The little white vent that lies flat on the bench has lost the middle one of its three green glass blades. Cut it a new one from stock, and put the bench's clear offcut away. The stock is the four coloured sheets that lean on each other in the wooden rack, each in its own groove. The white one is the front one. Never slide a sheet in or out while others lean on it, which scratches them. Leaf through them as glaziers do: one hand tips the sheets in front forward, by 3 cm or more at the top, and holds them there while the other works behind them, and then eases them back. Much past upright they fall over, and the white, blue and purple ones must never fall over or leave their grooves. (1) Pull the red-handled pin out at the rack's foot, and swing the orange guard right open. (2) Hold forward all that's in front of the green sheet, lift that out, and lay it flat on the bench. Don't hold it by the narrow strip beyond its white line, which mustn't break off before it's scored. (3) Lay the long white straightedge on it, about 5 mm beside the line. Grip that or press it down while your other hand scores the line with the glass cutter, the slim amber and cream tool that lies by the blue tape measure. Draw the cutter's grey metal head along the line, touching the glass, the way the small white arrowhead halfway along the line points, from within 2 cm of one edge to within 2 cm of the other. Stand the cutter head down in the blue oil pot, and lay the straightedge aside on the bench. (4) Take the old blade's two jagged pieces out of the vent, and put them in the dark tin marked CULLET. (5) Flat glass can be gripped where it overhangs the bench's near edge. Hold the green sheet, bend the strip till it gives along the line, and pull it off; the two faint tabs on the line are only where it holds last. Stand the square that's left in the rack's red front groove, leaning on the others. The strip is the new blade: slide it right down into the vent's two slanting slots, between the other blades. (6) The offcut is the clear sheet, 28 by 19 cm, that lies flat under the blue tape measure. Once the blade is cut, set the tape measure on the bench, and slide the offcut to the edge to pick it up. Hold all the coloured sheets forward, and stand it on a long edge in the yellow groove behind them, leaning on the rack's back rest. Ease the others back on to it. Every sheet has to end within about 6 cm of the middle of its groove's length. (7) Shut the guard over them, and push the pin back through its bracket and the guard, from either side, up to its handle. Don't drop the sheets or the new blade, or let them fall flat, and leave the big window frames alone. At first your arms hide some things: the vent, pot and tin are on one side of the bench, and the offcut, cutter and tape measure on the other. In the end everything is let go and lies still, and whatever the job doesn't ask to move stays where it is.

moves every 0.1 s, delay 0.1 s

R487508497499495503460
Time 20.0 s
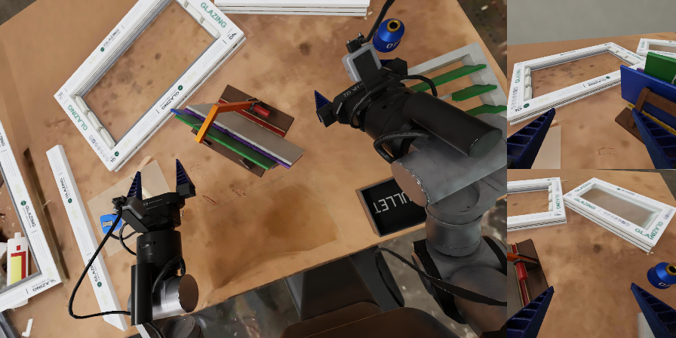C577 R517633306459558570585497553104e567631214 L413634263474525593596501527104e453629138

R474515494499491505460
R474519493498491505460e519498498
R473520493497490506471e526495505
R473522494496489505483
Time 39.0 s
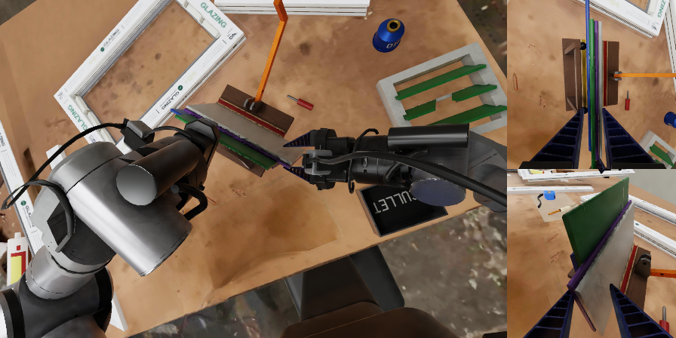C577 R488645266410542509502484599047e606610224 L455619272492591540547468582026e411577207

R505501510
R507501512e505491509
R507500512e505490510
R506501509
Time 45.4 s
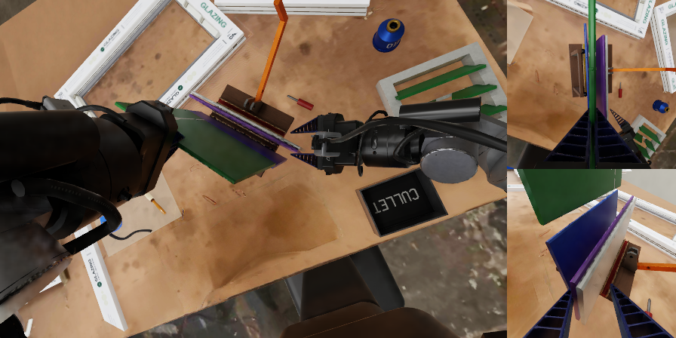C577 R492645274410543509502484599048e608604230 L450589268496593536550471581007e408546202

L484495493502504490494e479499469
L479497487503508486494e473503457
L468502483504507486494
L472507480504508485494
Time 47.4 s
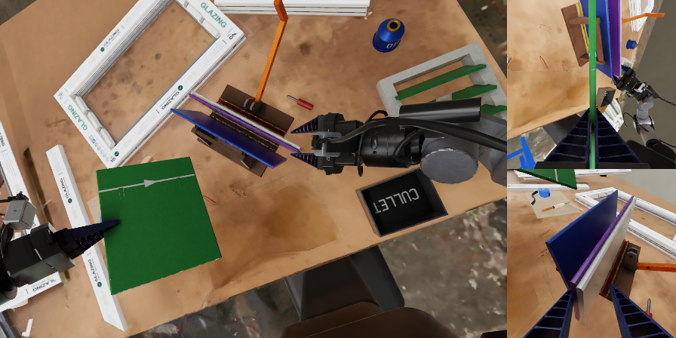C577 R492645274410543509502484599048e609602232 L414604232563564543545424547007e393546146

R498501497 L491511482500500497494
R497501494 L490511476503502497494
R495500492 L486518468502502496494
R497500495 L491510480
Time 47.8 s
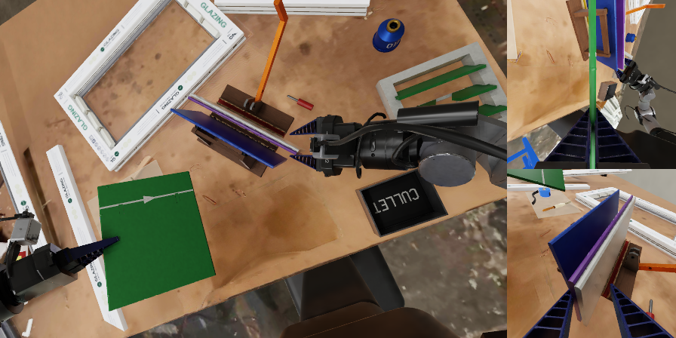C577 R491645272410543509502484599048e609602232 L410609223567560543544421542007e394544144

R497500495e501497503 L493510480501500499494
R496500493e501497503 L492510474504502499494
R495499491 L490516465502501498493
R497499495 L494509480
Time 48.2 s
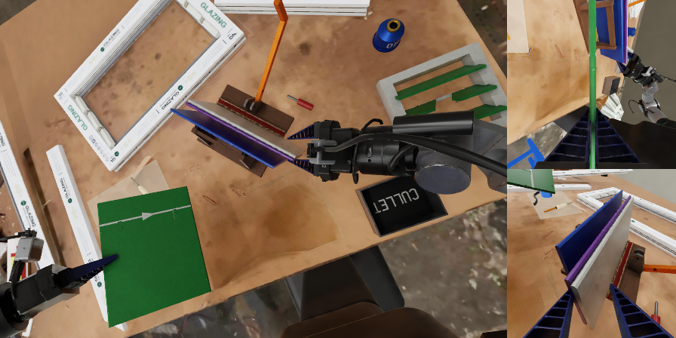C577 R490646270410543509502484599048e609601232 L406613213569557544544418537007e395543143

R497499495 L494507479501500500494
R496500494 L494507472504501502494
R495500491 L493512463502500502494
R497500494 L497505479
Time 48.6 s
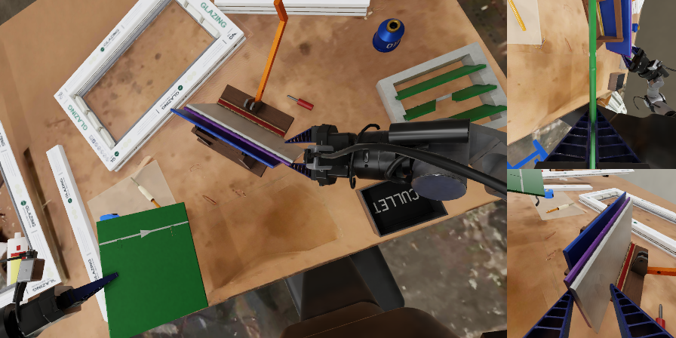C577 R489645268410543509502484599048e609602231 L403618203568557546547418533007e396540142

R504497496 L499502479503499502494
R510494496 L498503471504499504494
R512493497 L499505465504498505494
R508495498 L501503478503499502494
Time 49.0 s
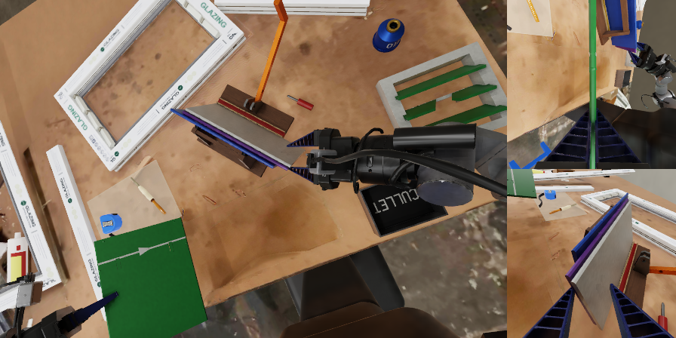C577 R490644266410543509502484599048e611600230 L402620192565559549551419530007e398538137

R509496499 L502500484502499502494
R511495499 L503499483502499503493
R511496500 L502499482502498503493
R508496500 L503499487502499502494
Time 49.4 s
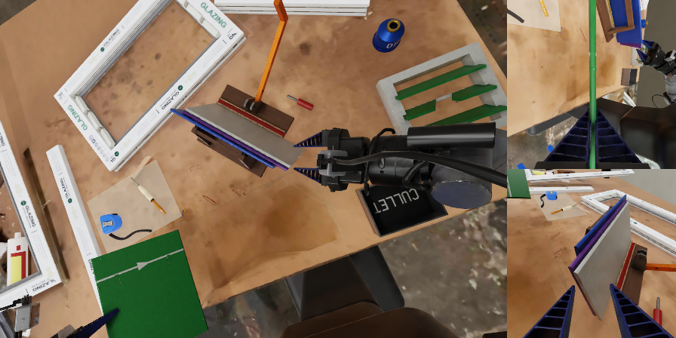C577 R494642265410543509502484599048e614596229 L401621184561561551555421528007e402535132

R507497499 L502499490
R506497499 L502499491501499501493
R505498500 L502499492e507501487
R504498500 L502499493501499501493e506502487
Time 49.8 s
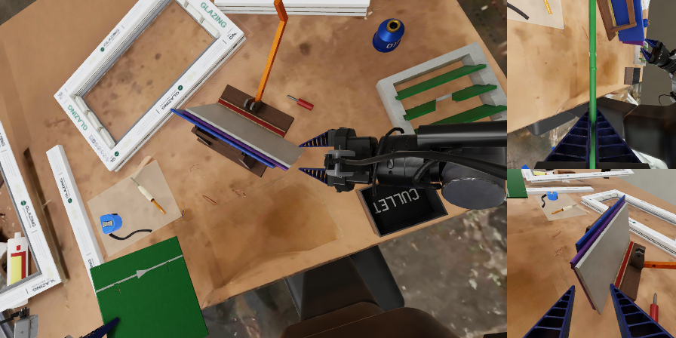C577 R497641265410543509502484599048e617593228 L402621180558562553557423527007e404534129

R504498500 L503498495
R504498500 L502499494501499501493
R504499500e503492502 L502500494
R502500499e502494503 L502499497
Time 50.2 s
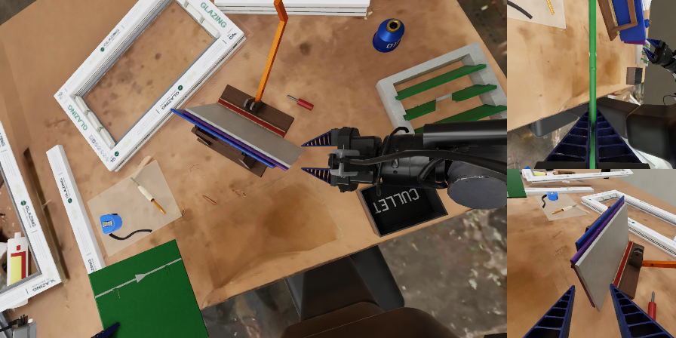C577 R498640265410543509502484599048e618592228 L402621178556563554559424527007e406534125

L503499499e502503494
L503499499e502503494
L502498500
L502498500
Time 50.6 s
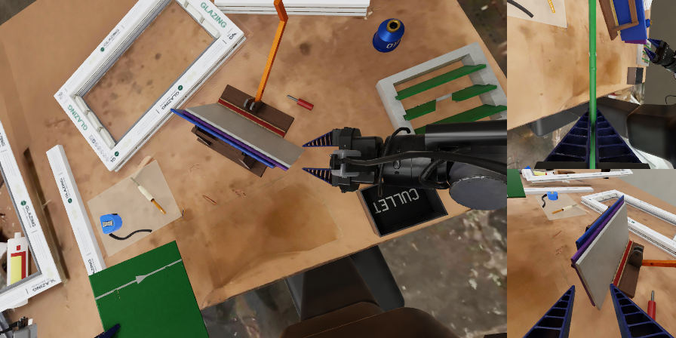C577 R499640265410543509502484599048e618590229 L402621177556563554559424527007e407535124

L502499499
L502499499
L502499500
L502499500
L502499500
L502499500
L502499500
L502499500
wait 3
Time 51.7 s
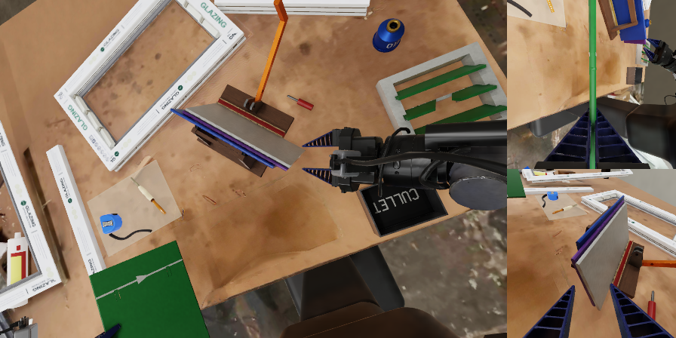C577 R499640265410543509502484599048e618590229 L402621177556562554559424527007e406535125

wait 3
L499508511498502496494
L499517523495503492494
L498520528495504491494
L499520527495502490494
L501520528492501492494
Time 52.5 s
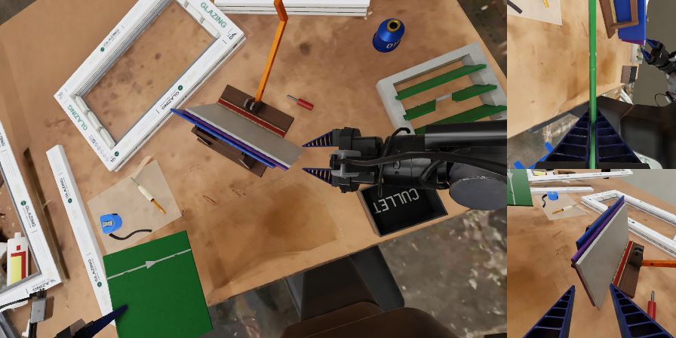C577 R499640265410543509502484599048e618590229 L403627186565558548550419530007e398541134

L500512517495501496494
L499503506
hold
hold
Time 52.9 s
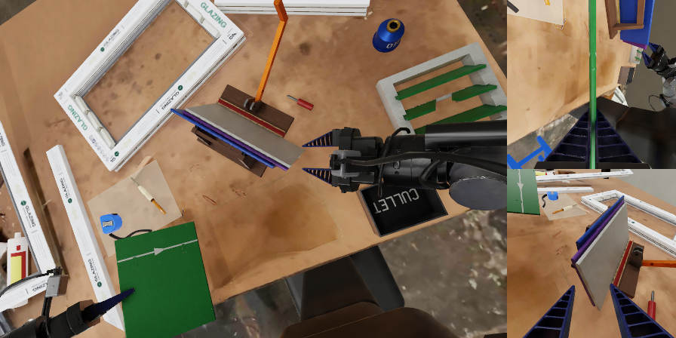C577 R499640265410543509502484599048e618590229 L403631192569557545546418534007e394547142

hold
Le500500500
L501502501500501500494e500501501
L504503501500502500493e499502502
L507505501500503500493e498503503
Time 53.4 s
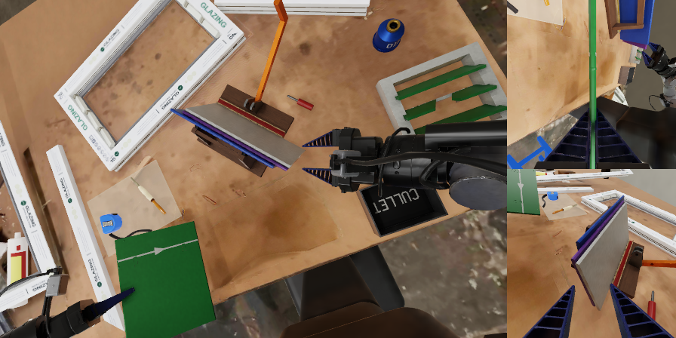C577 R499640265410543509502484599048e618590229 L403631192569557544546418534007e394547142

L509507501500504499494e498505505
L512508502500505498493e497507506
L513509502500505498493e497509505
L515510502500505498493e497511504
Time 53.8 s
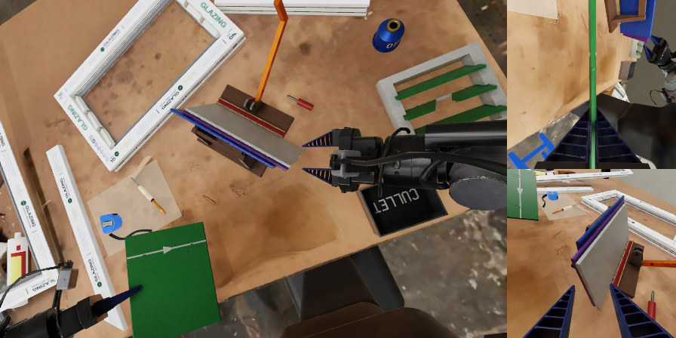C577 R499640265410543509502484599048e618590229 L407634193573556540547417531007e393549144

L517511501500505497493e497513503
L519512501501505496494e497515502
L519512500502504495494e497517500
L520512500502503495494e498518498
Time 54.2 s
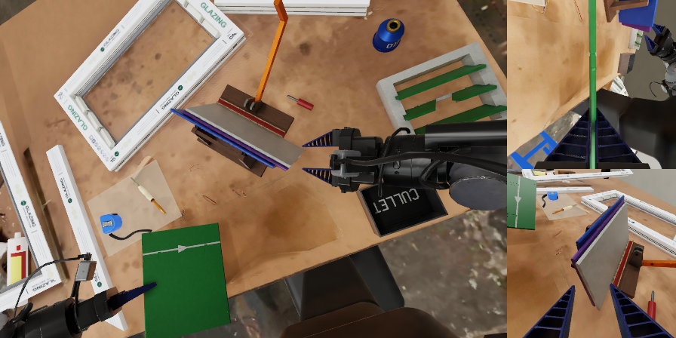C577 R499640265410543509502484599048e618590229 L413638193578552536545415526007e392554145

L519512499502502495493e499518495
L518511500503501495494e500518493
L517510499504500496494e501518490
L514508498504499497494e503516487
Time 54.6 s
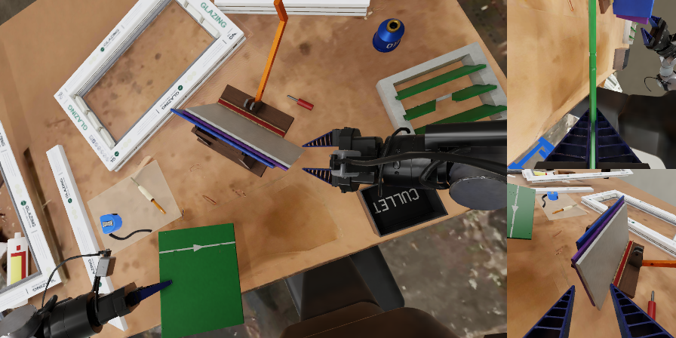C577 R499640265410543509502484599048e618590229 L421643194582545536540411522007e392561143

L512507497504498497493e504516485
L508506496504496497494e505514483
L505505495504495498493e507512481
L501505494504494500494e508510479
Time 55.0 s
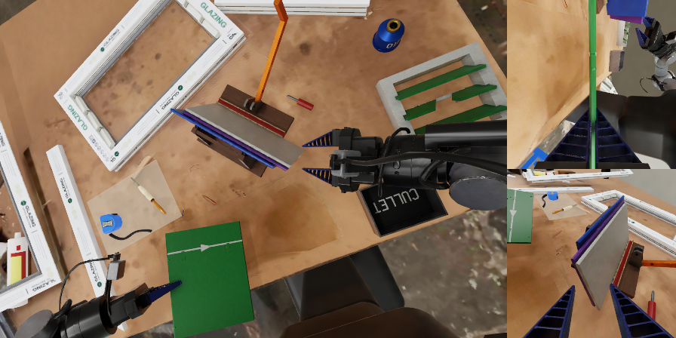C577 R499640265410543509502484599048e618590229 L425645192582540541535408518007e394567137

L497504494504494501493e509507479
L495503492503494501494e509505479
L492501491502493502494e510502480
L490501490502493503493e510499480
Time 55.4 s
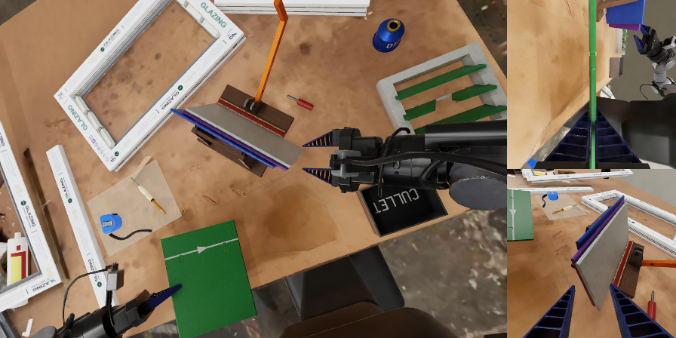C577 R499640265410543509502484599048e618590229 L423647190577538550535408516007e397570129

L490500490501494504494e510498482
L490500490501495504494e509498484
L491499491501496503493e508498487
L492500492500496502494e506498490
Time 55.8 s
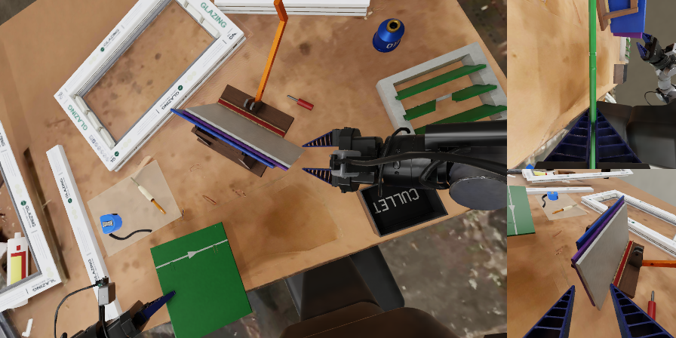C577 R499640265410543509502484599048e618590229 L419647185571541557539409518007e401569122

L494500494500497502494e505497493
L496500497e503498496
Le501500498
hold
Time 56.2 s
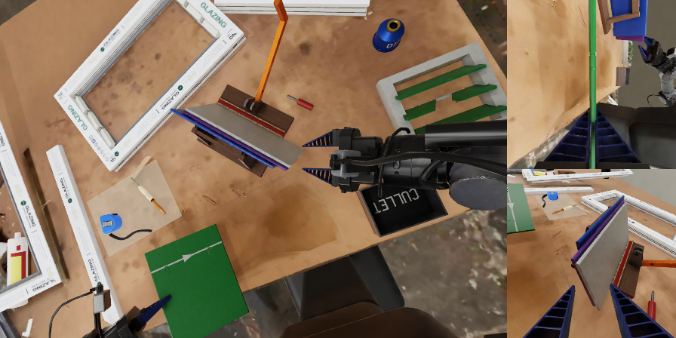C577 R499640265410543509502484599048e618590229 L417647183568543559540410519007e403568119

hold
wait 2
L500507500
L500514500
L500518500
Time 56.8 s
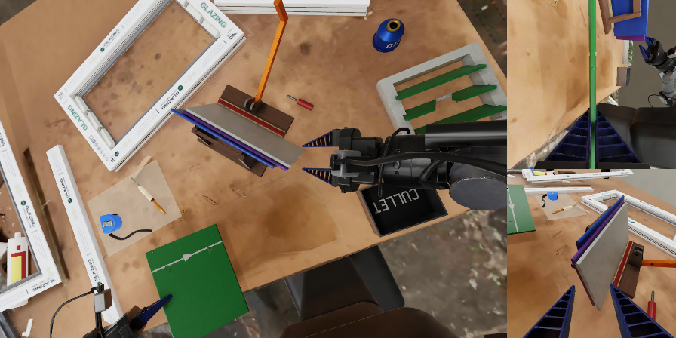C577 R499640265410543509502484599048e618590229 L417648183568543559540410519007e403570119

L500517500e508526496
L500510501500499500514e507518495
L498501503501499500508
L498500502500500500505
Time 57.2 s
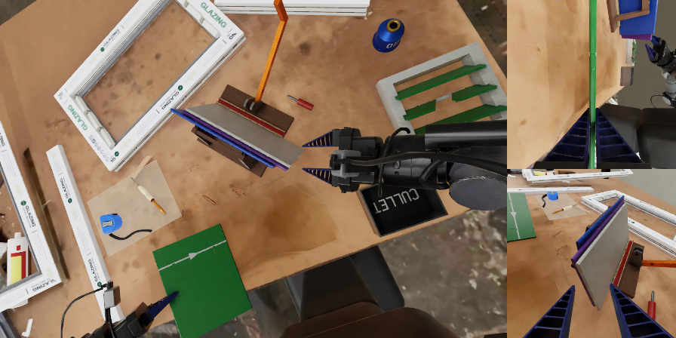C577 R499640265410543509502484599048e618590229 L417654183568543559539410519013e405578118

hold
hold
hold
hold
L498509498499500503506
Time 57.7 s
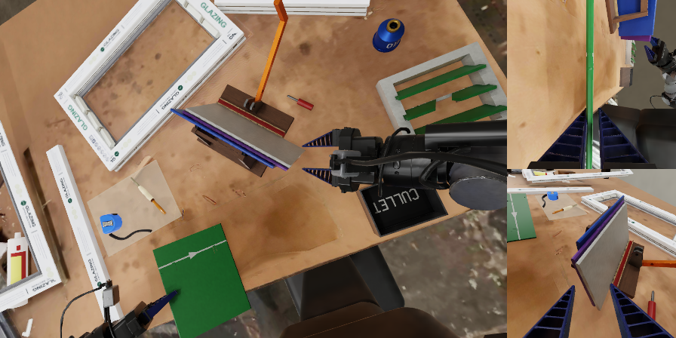C577 R499640265410543509502484599048e618590229 L417654184568542560539410519016e405578118

L495517497498500506506
L494520498497500507512
L494520498497500508509
L494519498497500508505e507506493
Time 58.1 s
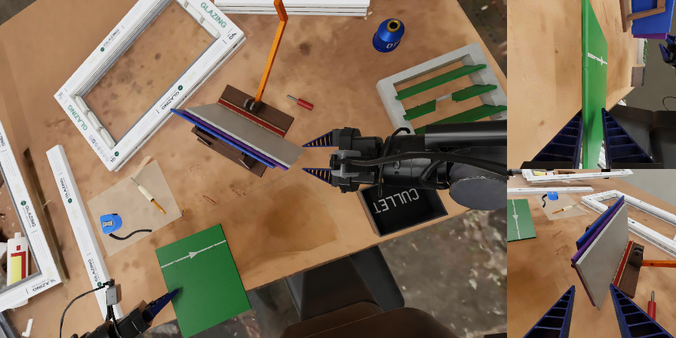C577 R499640265410543509502484599048e618590229 L415660182564550558547414522027e405578118

L495518497496500508500e508506492
L496510501499499505500
L495504499500500504500
L493505497499500504500
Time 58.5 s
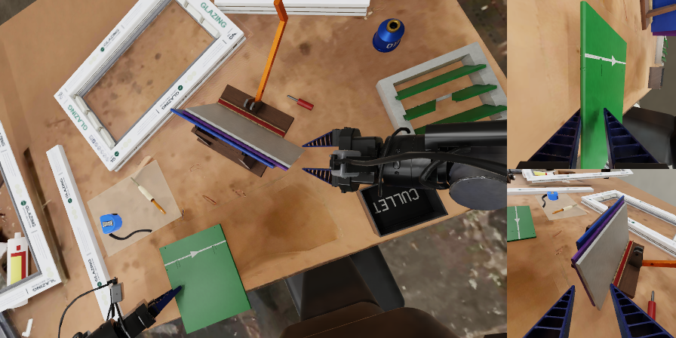C577 R499640265410543509502484599048e618590229 L413666181559558556555420526030e407580117

L495503498
L495501498
L493500497e503506498
L492500497499500501500e504506497
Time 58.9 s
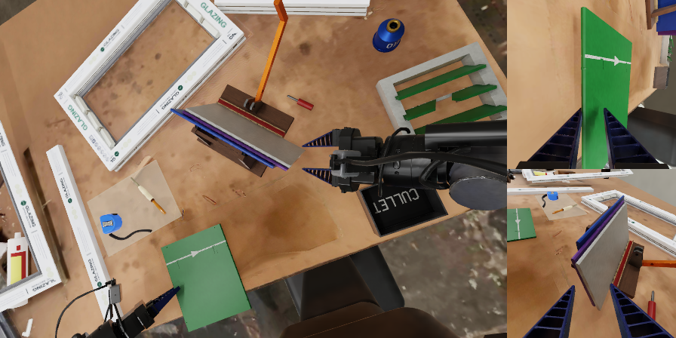C577 R499640265410543509502484599048e618590229 L410667180558561555557422526030e407580117

L492500499
L493500499500499502500
L493500498
L496500498
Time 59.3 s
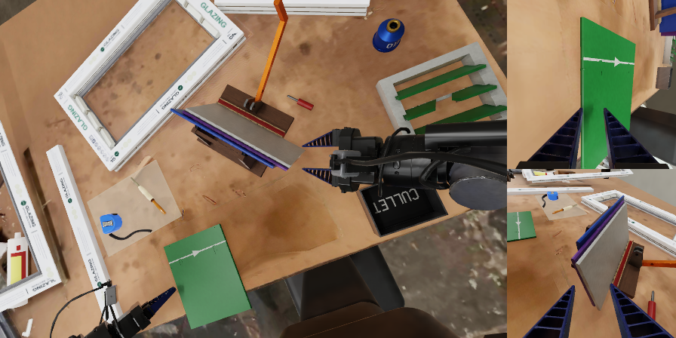C577 R499640265410543509502484599048e618590229 L408667179557562554558423527030e407581117

L497500500
hold
hold
hold
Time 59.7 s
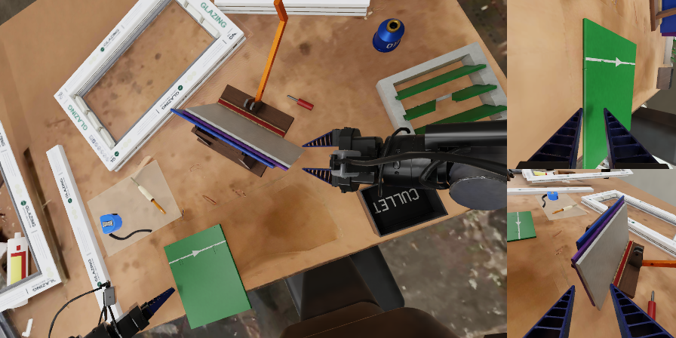C577 R499640265410543509502484599048e618590229 L407667179556562555558423528030e407580117

hold
L492488502500501502500
L485476505500501504500
L476480511500501508500
L471492514499500510500
L469496515499500510500
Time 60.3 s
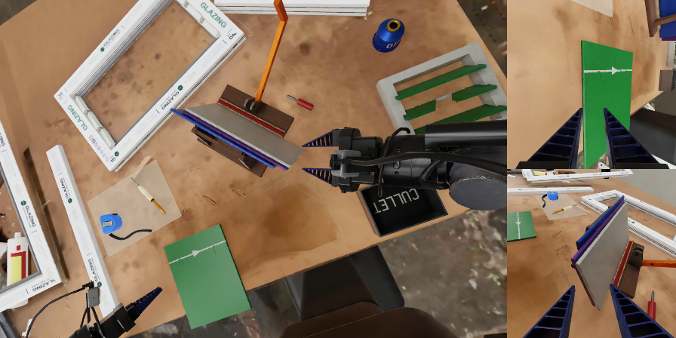C577 R499640265410543509502484599048e618590229 L399661182552567554564428527030e405575118

L468496515499500510500
L467496515499500511500
L467495516500499511500
L477496511500499508500e497499505
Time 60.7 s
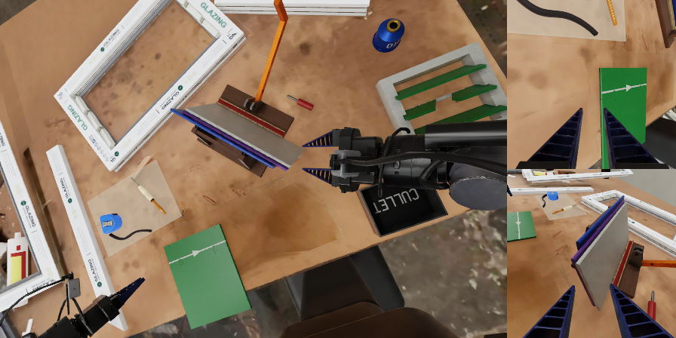C577 R499640265410543509502484599048e618590229 L386659188541574553574439529030e401572122

L476496510499499508540
L471496513499499509540
L466494515499498511527
L478497509499499507507
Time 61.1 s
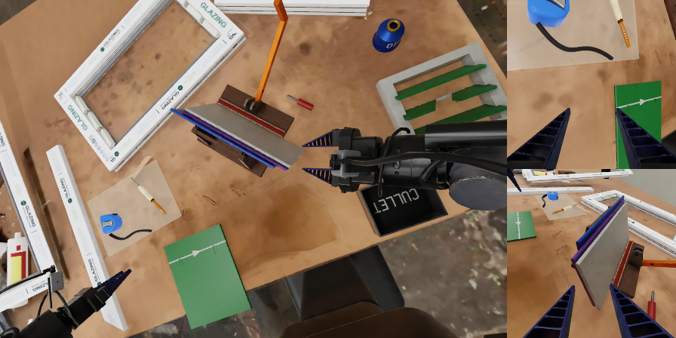C577 R499640265410543509502484599048e618590229 L374657193530580552581449531066e399571125

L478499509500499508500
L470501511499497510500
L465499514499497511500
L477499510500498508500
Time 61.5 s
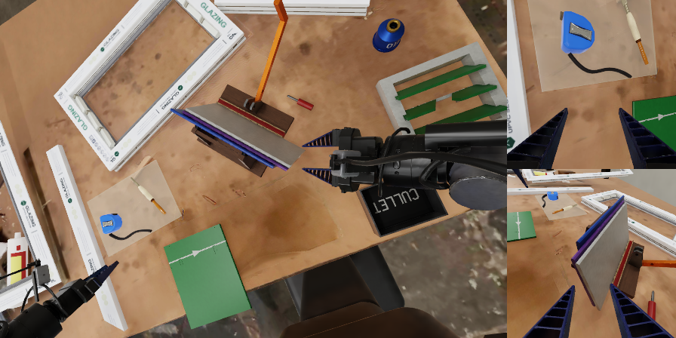C577 R499640265410543509502484599048e618590229 L363656197518583552586461534070e397569128

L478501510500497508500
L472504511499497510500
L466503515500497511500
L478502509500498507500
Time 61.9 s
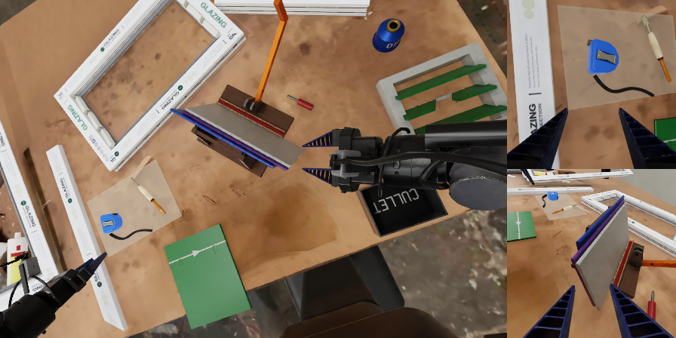C577 R499640265410543509502484599048e618590229 L352657202504585552589473537070e396570132

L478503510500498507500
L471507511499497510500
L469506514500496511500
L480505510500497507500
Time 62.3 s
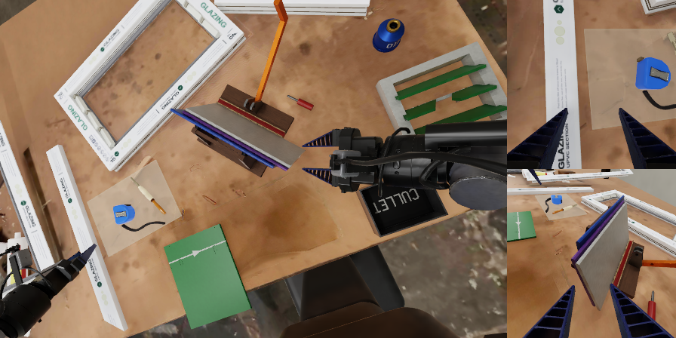C577 R499640265410543509502484599048e618590229 L340658206491585551590485541070e394572136

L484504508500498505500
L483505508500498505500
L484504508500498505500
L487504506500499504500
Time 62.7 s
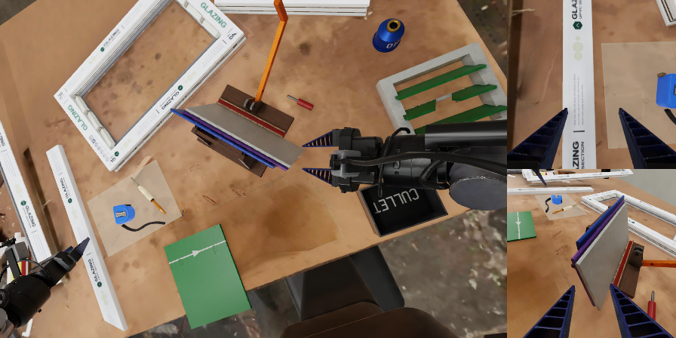C577 R499640265410543509502484599048e618590229 L333660209482585550590493544070e393575140

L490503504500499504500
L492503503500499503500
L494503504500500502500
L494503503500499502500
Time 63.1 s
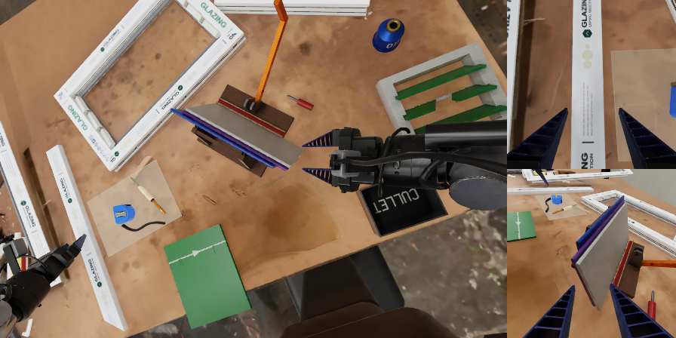C577 R499640265410543509502484599048e618590229 L328661211477583550589497545070e393577142

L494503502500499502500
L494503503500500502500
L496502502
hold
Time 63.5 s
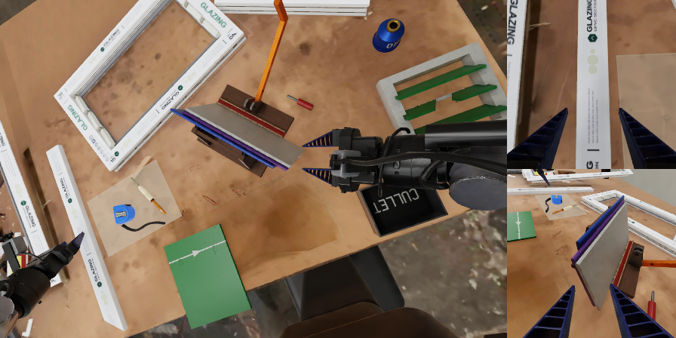C577 R499640265410543509502484599048e618590229 L326661212475583550589500546070e393578144

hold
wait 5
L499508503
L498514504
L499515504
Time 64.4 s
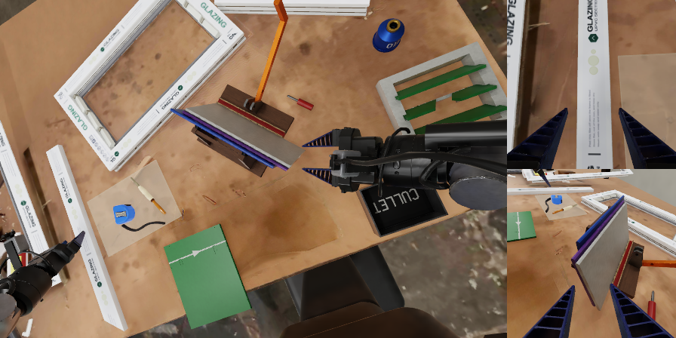C577 R499640265410543509502484599048e618590229 L326664213475583550589500545070e393580145

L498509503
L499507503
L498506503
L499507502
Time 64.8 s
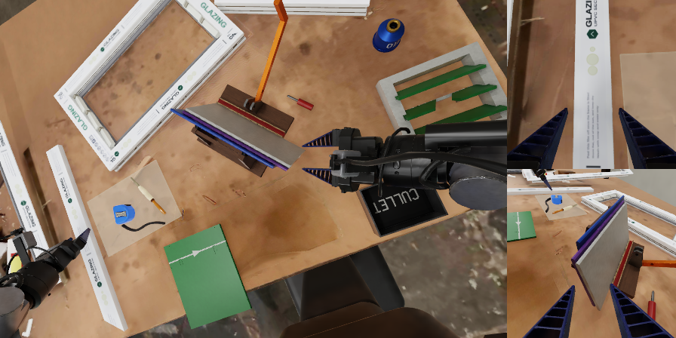C577 R499640265410543509502484599048e618590229 L325668214475583550589500545070e394584148

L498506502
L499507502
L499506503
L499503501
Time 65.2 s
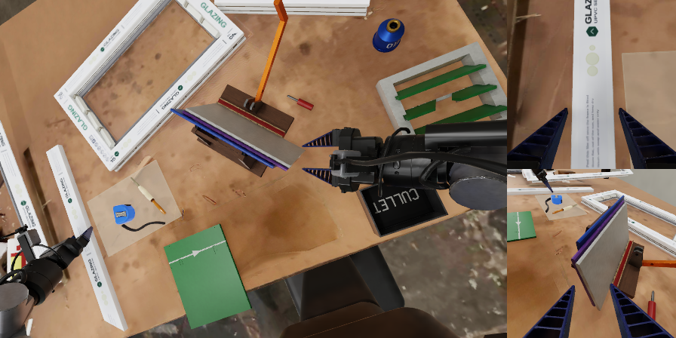C577 R499640265410543509502484599048e618590229 L325671215475583550589500545070e394586151

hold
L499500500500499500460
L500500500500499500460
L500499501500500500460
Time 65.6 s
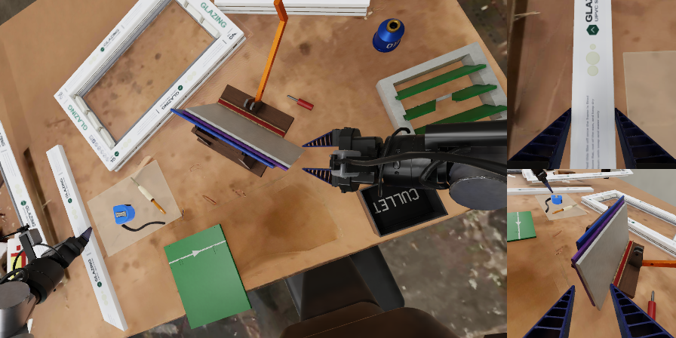C577 R499640265410543509502484599048e618590229 L324671215474583550589500546055e394587152

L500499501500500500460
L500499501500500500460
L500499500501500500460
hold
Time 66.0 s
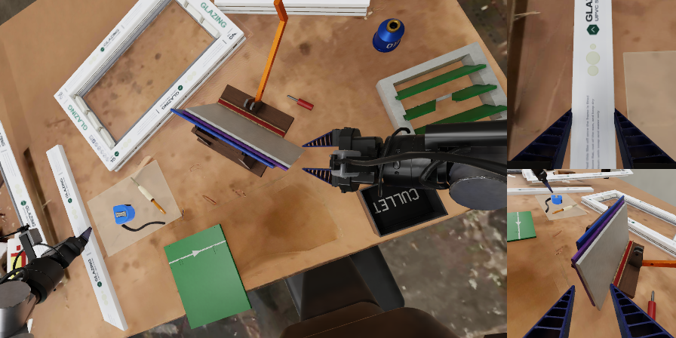C577 R499640265410543509502484599048e618590229 L324671215474583549589500546053e394587152

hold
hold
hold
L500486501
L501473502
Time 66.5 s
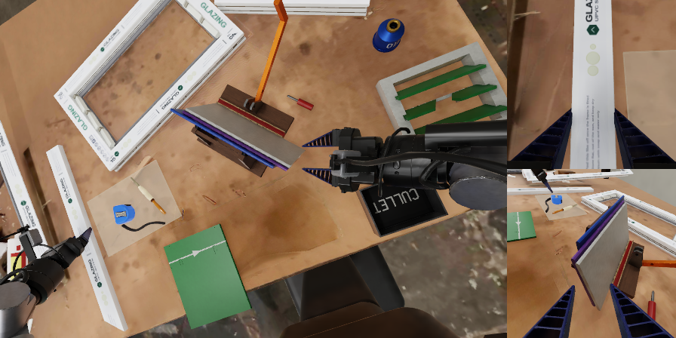C577 R499640265410543509502484599048e618590229 L325671215475583550589499546053e394585150

L513465503500497501490
L528468504500493501490
L538479502499494501490
L540488500499493500490
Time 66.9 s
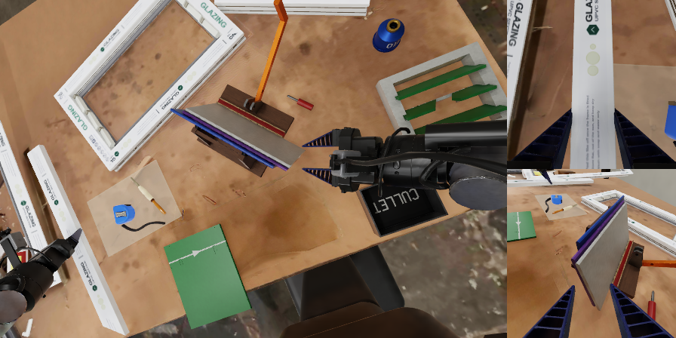C577 R499640265410543509502484599048e618590229 L330658216469582548584500555053e393571142

L536490498499493500490
L524494499499497500490
L522497497499496500490
L515498496500494500490
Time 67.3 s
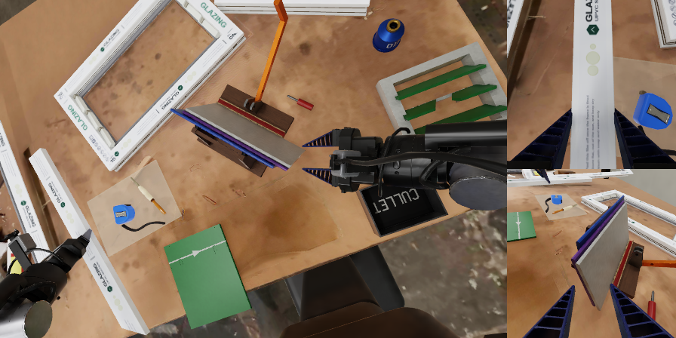C577 R499640265410543509502484599048e618590229 L342655215465583544577500563053e393556140

L523497497500494500490
L517497498500495500490
L517498498499497500490
L521498494500491501490
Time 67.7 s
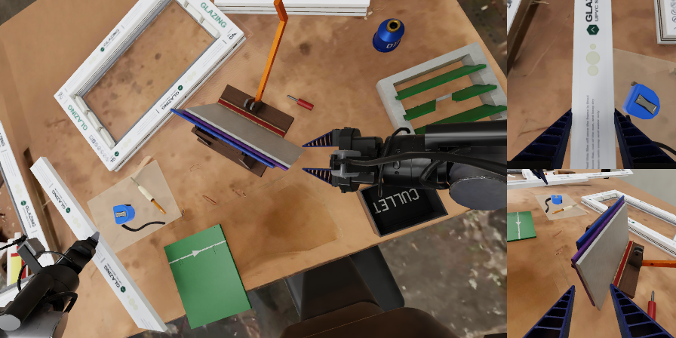C577 R499640265410543509502484599048e618590229 L349654213461583540571499570053e394550141

L532498491500488501490
L533499491499490500490
L532499492499490500490
L532498492500488500490
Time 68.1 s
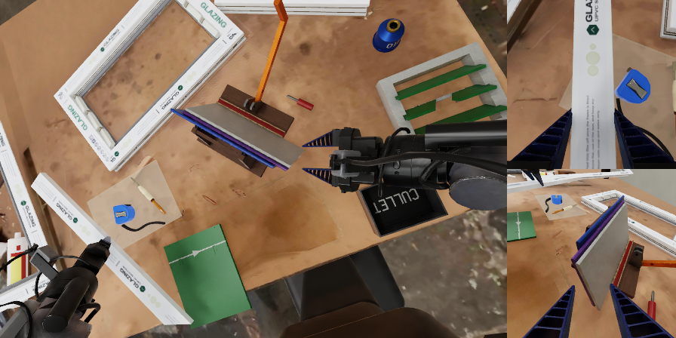C577 R499640265410543509502484599048e618590229 L360654209454583532558500582053e394547142

L531498495501490500490
L525498496501491500490
L523499496501490500490
L523499497501490500490
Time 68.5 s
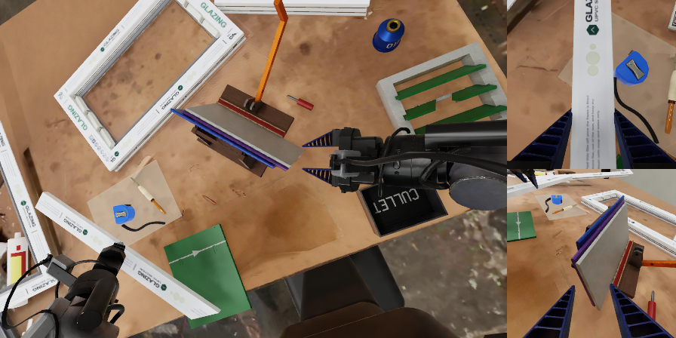C577 R499640265410543509502484599048e618590229 L372654205450583524543501590053e394554139

L523499497501491500490
L527499495501488501490
L533501493501484500490
L523501498501491500490
